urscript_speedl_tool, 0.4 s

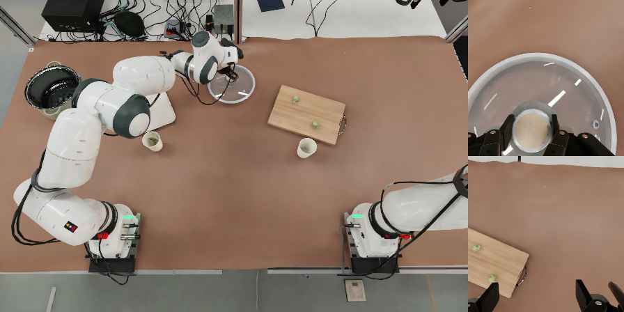R 607 540 707, 3 100 9, 100 -4 8, 89. L -20 964 783, 31 91 27, 71 -3 -71, 48. Camera 1037, -1 94 35, 100 1 0

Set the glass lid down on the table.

speedl(in_tool([0.000, 0.000, 0.000, 0.00, 0.00, 0.00]), a=5) # right
rq_move(0) # right
speedl(in_tool([-0.015, 0.000, 0.032, 0.01, -0.01, 0.00]), a=5) # left
rq_move(233) # left
